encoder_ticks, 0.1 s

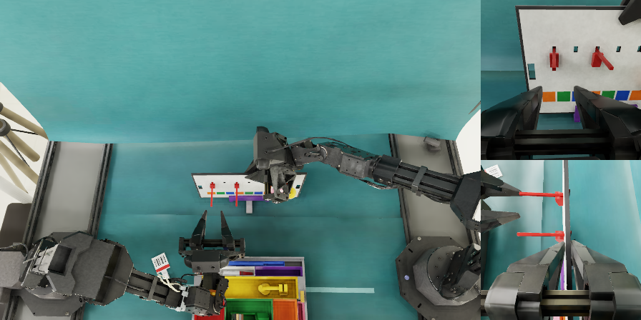R joints -32 7 17 45 31 -66, 207 -3 191, 3 73 -69, 100 0 5, 5. L joints -12 35 21 81 96 -147, 127 85 123, 100 -1 -1, -1 -100 1, 32. Camera -147 -4 1031, 42 3 -91, 2 -100 -2
1686,2125,2241,2564,2404,1299,5,1916,2442,2283,2965,3143,381,32

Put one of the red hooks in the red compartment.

1683,2128,2241,2552,2414,1314,0,1943,2442,2303,3000,3146,366,33
